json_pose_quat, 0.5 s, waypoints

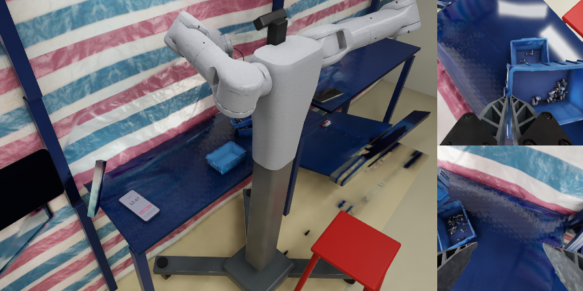R 257 -400 200, 53 23 -82, 39 -92 -1, 82. L 342 -174 163, -15 -29 -95, -80 60 -6, 2. Camera -531 789 968, 55 -53 -64, -70 -71 0
{"right": {"position": [0.257, -0.400, 0.200], "rotation": [0.062, -0.935, -0.187, -0.294], "gripper": 0.082}, "left": {"position": [0.342, -0.174, 0.163], "rotation": [0.132, 0.435, -0.885, 0.099], "gripper": 0.002}}

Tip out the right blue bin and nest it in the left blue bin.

{"left": {"position": [0.351, -0.292, 0.177], "rotation": [0.155, 0.412, -0.881, 0.175], "gripper": 0.000}}
